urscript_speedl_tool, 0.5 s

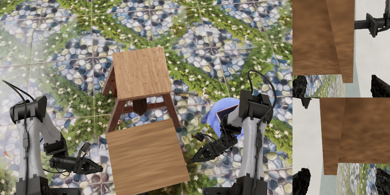R 219 1019 164, -88 8 -47, 3 99 10, 75. L -189 1014 125, 99 5 -16, 3 -100 -9, 75. Camera 1288, 1 91 41, 100 -1 0

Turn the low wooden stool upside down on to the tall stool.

speedl(in_tool([0.001, 0.000, -0.001, 0.00, 0.01, 0.00]), a=5) # right
rq_move(55) # right
speedl(in_tool([0.000, 0.001, 0.000, -0.01, 0.00, 0.00]), a=5) # left
rq_move(56) # left
